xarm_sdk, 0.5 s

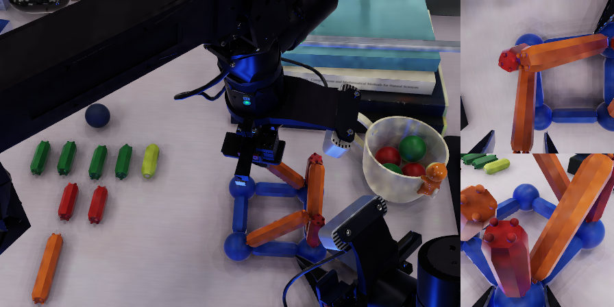R 307 -90 19, 63 67 -38, 73 -69 0, 34. L 391 -25 101, 16 -14 -98, -97 15 -18, 36. Camera -41 -26 609, 63 6 -77, 10 -100 0
right.set_servo_cartesian([306.7, -89.7, 18.6, -179.3, -67.7, 46.1])
right.set_gripper_position(325)
left.set_servo_cartesian([390.8, -24.7, 100.6, -169.7, -6.7, -99.9])
left.set_gripper_position(345)

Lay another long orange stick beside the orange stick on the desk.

right.set_servo_cartesian([306.4, -89.8, 18.6, -179.3, -67.7, 46.1])
right.set_gripper_position(0)
left.set_servo_cartesian([390.7, -28.3, 101.2, -169.3, -7.5, -100.2])
left.set_gripper_position(352)
